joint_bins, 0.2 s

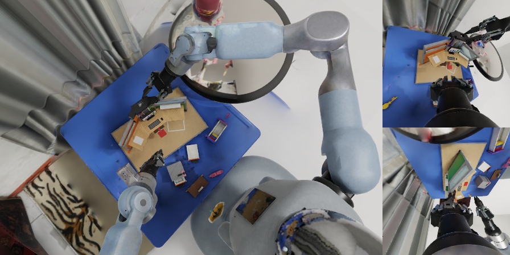R joints 25 46 -69 82 -122 20 42, 558 -32 254, 13 70 -70, -98 19 0, 36. L joints -17 -29 73 -118 -127 21 -30, 409 70 182, 28 -50 -82, -26 -86 44, 16. Camera 267 52 1304, 10 -11 -99, -73 -69 0

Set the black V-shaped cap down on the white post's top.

127 129 128 126 128 127 129 0 128 128 128 128 128 128 128 39
